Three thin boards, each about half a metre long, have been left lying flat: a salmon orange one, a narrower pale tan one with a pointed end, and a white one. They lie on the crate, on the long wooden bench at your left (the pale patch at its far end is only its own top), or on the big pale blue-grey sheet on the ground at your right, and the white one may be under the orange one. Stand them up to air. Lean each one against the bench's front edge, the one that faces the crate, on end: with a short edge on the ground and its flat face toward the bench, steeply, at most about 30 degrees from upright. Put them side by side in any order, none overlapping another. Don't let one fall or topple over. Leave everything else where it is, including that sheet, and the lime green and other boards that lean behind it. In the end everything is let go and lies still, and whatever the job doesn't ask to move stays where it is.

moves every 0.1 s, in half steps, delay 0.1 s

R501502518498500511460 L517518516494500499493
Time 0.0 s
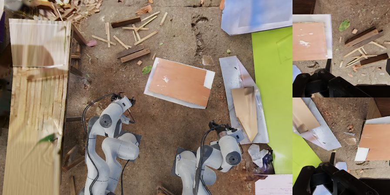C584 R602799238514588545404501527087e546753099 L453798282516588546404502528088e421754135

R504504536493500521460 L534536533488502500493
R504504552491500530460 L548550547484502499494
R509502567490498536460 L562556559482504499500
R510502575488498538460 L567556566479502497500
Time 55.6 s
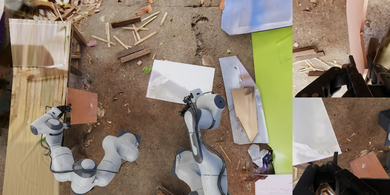C584 R543801262460591497457478412080e565727144 L332839269518585549402517506021e407738168

R572538484498510490500 L513444494493500495500
R583544485498512490500 L526440498493500493500
R567534487498508490500 L522452500493498493500
R569534485498508490500 L542474510492498489524
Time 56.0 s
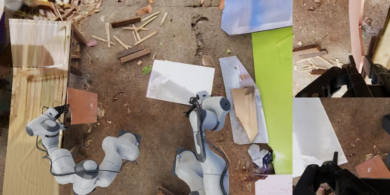C584 R553808260461592498452478415080e565728143 L333832268520585548402519508021e409737167

R571536487498510490500 L564494520491498483524
R581542485498512490500 L584506529490498477521
R567534487498508490500 L569508527493498483511
R569536487498508490500 L574512531493498481500
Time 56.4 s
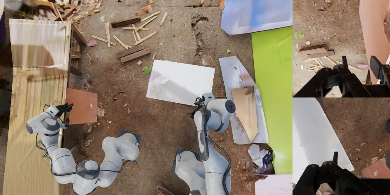C584 R563815258463593500446478419080e565728143 L342831271529585545404528508046e410737168

R573538488498508490500 L580514532493498479500
R583544487496510490500 L591516536492498475500
R567534489496508490500 L571512529493498481500
R571538491496508490500 L574514531493498481500
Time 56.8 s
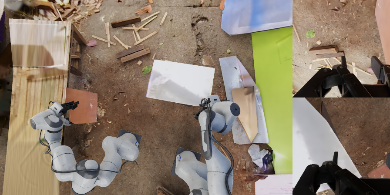C584 R572820256464593501441479422080e566728143 L351833274536583543407536509046e409737169

R574540494496508490500 L578514530493498479500
R586548492494510491500 L589518535492498475500
R570538495494508491500 L569514527493498481500
R572540495494508491500 L571516527491498481500
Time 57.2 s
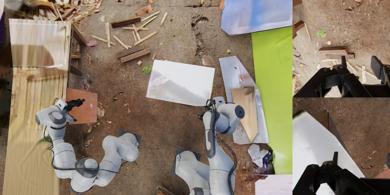C584 R581826255466594502436479426080e566727145 L362836279545580540411545509046e408737171

R576542496494508491500 L575516529491498479500
R586548492494510491500 L586518533490498475500
R570538495494506491500 L569516527493496481500
R574542494494508491500 L571516527493498479500
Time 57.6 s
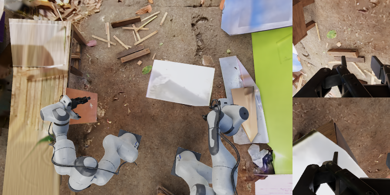C584 R591832253468595503432480430080e567727148 L372838283553576537416554509046e405737173

R576544494494508491500 L573516529491498479500
R588550492493510491500 L584518533490498475500
R572538493493506493500 L569514527493498481500
R574540494493506493500 L571512527493498479500
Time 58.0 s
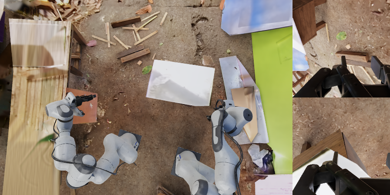C584 R600838252470595504427480434080e569727152 L383841287561572534422562509046e403738176

R578542496493508491500 L575512529492496477500
R588546496493508491500 L587514535492498475500
R575536498494506491500 L571510529495498479500
R579538498493506493500 L574510531495498479500
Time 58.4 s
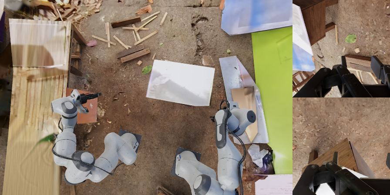C584 R610845250472596504423480439080e571727157 L393844291568567531428569508046e400739180

R583540499493508491500 L576510534494496477500
R593544499493508491500 L585512539494496473500
R577536500493506493500 L568510534495496479500
R579538500493506493500 L569512538495494479500
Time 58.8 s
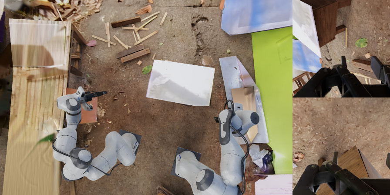C584 R621852248475597504419482444080e574727163 L405847294576559527437577507046e394742184

R583540501493508493500 L571512541494494477500
R591546502493508493500 L582516546494494475500
R576536504493506495500 L567512538497494478500
R578540504493506495500 L569512540497494478500
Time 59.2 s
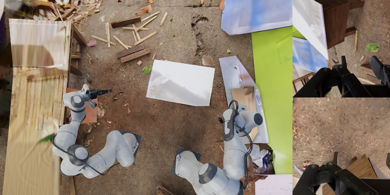C584 R631858246478597504416483449080e578729169 L415849298582552525445583505046e389745187

R580544506495508495500 L571510541494494477500
R590548506495510497500 L582514546494494475500
R572538507495508497500 L565510540495494481500
R576542506495508497500 L569510542495494479500
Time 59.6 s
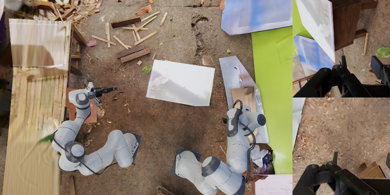C584 R639863244480598503413484453080e581731175 L424851302586545523453588504046e383750191

R580544507495508497500 L572510543494494477500
R588550506495510497500 L579512548494494475500
R574540506495508497500 L562508543495494479500
R576544506495508497500 L564506547495496479500
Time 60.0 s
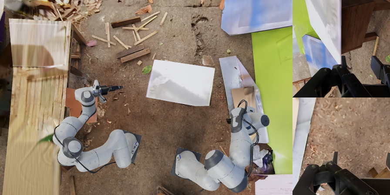C584 R650870243482598503410485459080e586734183 L437855306591536521463593502046e377757197

R580548507495508497500 L565506550494494477500
R588552508495510497500 L574508555494494475500
R574544508495508497500 L558504549495494479500
R576548508495508497500 L561504551495494479500
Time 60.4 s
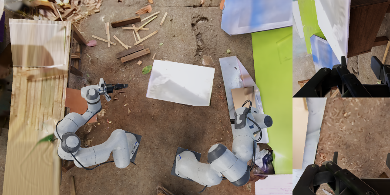C584 R659875241484599503408486464080e591738188 L446857309594529519471596500046e372764202

R580550507495508497500 L563504555494494477500
R588554506495510497500 L572508557492496475500
R572544509498506498500 L557504550495494479500
R574548508498508498500 L559506553495494479500
